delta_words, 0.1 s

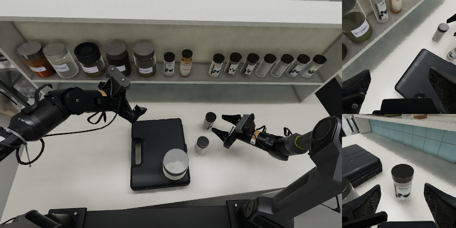R 220 610 324, -73 36 59, 63 1 78, 71. L -112 468 330, 45 72 53, 71 7 -70, 99. Camera 694, 3 86 52, 100 -3 0

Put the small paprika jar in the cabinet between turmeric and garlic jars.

R left 3 up 2 away 2 tipaway 1 tipleft 1 close 1 L left 43 up 9 near 3 tipaway 3 ccw 8 tipright 1 open 1
